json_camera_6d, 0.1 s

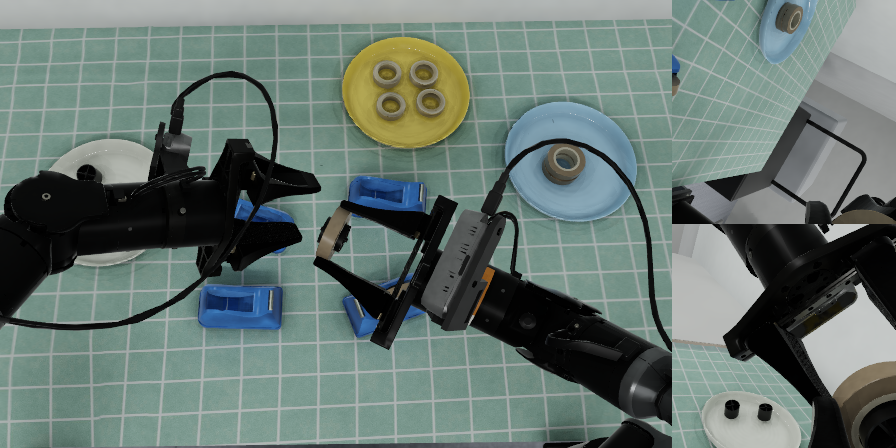R 7 13 623, -90 -43 10, 43 -90 1, 50. L -38 -15 633, 87 -5 50, 30 -74 -60, 55. Camera 858, 3 -35 -93
{"right": {"position": [0.007, 0.013, 0.623], "rotation": [-0.091, -0.049, -0.995, 0.429, -0.903, 0.005], "gripper": 0.050}, "left": {"position": [-0.038, -0.015, 0.633], "rotation": [-0.398, -0.671, 0.625, 0.301, -0.739, -0.602], "gripper": 0.055}}

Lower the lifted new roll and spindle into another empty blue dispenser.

{"right": {"position": [0.007, 0.013, 0.623], "rotation": [-0.090, -0.049, -0.995, 0.429, -0.903, 0.006], "gripper": 0.044}, "left": {"position": [-0.046, -0.017, 0.629], "rotation": [-0.362, -0.788, 0.498, 0.418, -0.615, -0.669], "gripper": 0.056}}
